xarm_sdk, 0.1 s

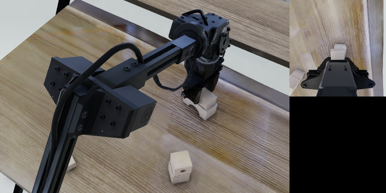R 421 -24 56, -1 0 -100, 97 -23 -1, 29. Camera 20 -168 593, 50 33 -80, 56 -83 0
arm.set_servo_cartesian([420.7, -23.9, 56.1, -179.6, 0.2, 76.6])
arm.set_gripper_position(481)

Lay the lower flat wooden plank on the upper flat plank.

arm.set_servo_cartesian([387.9, -0.6, 84.5, -179.9, 0.1, 74.2])
arm.set_gripper_position(0)
